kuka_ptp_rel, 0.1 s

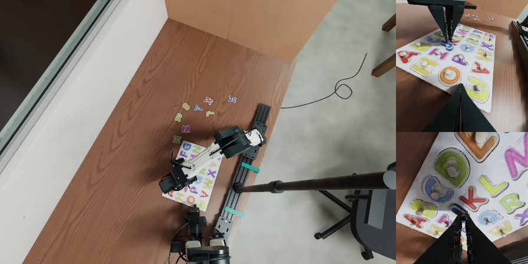R joints 52 126 90 -56 0 95, 248 64 32, -2 -4 -100, -67 -74 4, 8. L joints 26 94 9 -12 62 89, 155 165 19, 34 -81 -47, -89 -44 13, 0. Camera 166 119 1115, 11 -27 -96, -92 -39 0

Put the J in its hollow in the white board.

R: PTP_REL {A1 0.00, A2 0.11, A3 0.01, A4 0.05, A5 -0.09, A6 0.08}
R: GRIP(0.0)
L: PTP_REL {A1 0.10, A2 0.05, A3 0.04, A4 -0.14, A5 -0.01, A6 0.18}
